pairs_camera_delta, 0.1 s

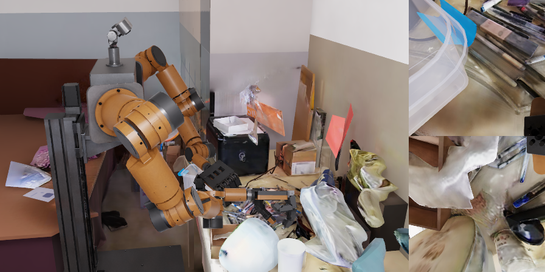R 307 351 1703, 10 99 13, -87 2 49, 35, tips -96 -77 145, -94 -112 148, -70 -129 147, -37 -90 43, -19 -109 34. L 85 314 1939, 16 88 45, 92 3 -39, 30, tips -96 80 143, -90 107 147, -65 123 144, -37 90 42, -18 109 36. Camera 984, 0 -94 -34

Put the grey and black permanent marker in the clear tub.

R: position x=+0 y=+0 z=+0 rotation rx=+0.1 ry=+0.1 rz=+0.0 grip=-1 thumb thumb_x=+0 thumb_y=+0 thumb_z=+0 index index_x=+0 index_y=+0 index_z=+0 middle middle_x=-1 middle_y=-1 middle_z=-1 ring ring_x=+0 ring_y=+0 ring_z=+0 little little_x=+0 little_y=+0 little_z=-1 | L: position x=+0 y=+6 z=+3 grip=-1 index index_x=+0 index_y=+1 index_z=+0 middle middle_x=+0 middle_y=+0 middle_z=+0 ring ring_x=+0 ring_y=+0 ring_z=+0 little little_x=+0 little_y=+0 little_z=+0
